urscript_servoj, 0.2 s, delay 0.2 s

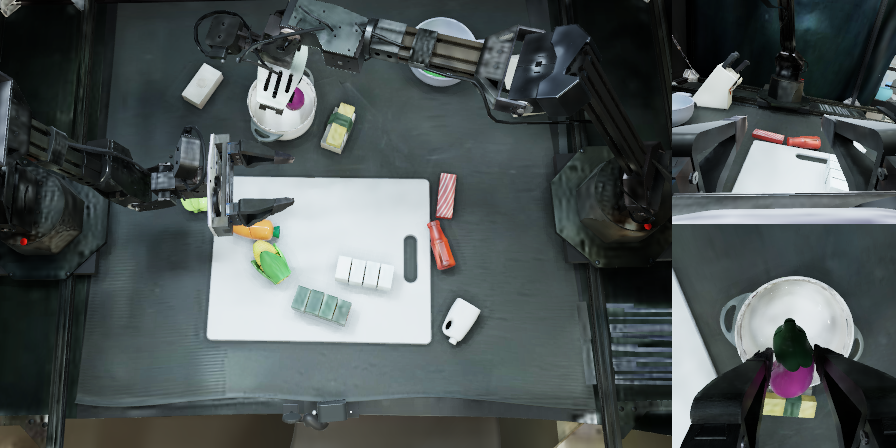R joints -20 38 -32 1 70 -4, 185 77 102, 6 22 -97, 97 -26 0, 29. L joints 1 10 65 -1 -79 -9, 13 60 162, 3 -100 7, -99 -2 17, 60. Camera -281 -12 1048, 25 0 -97, -2 -100 -1
servoj([-0.3486, 0.6611, -0.5578, 0.0252, 1.2243, -0.0721]) # right
rq_move(132) # right
servoj([0.0174, 0.1710, 1.1305, -0.0170, -1.3798, -0.1611]) # left
rq_move(3) # left

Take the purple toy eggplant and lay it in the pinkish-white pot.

servoj([-0.3571, 0.7005, -0.6488, 0.0310, 1.2959, -0.0883]) # right
rq_move(188) # right
rq_move(0) # left
